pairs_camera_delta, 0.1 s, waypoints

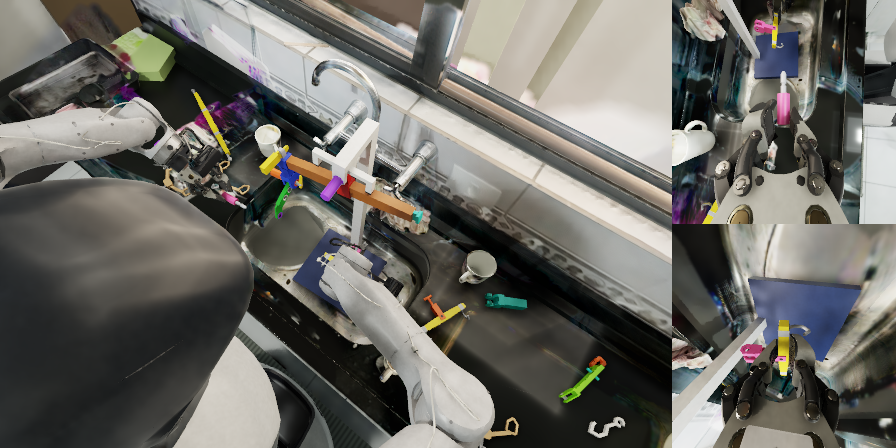R 51 137 1015, 14 14 98, -53 85 -4, 15. L -276 -73 932, 68 59 42, -52 80 -28, 16. Camera 931, 0 -45 -89

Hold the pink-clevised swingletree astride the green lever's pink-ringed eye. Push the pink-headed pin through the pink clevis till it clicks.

R: position x=-6 y=-10 z=-13 rotation rx=+8.6 ry=+3.1 rz=-6.0 grip=-15 | L: position x=+46 y=-32 z=-20 rotation rx=+1.2 ry=+2.5 rz=-0.8 grip=-16
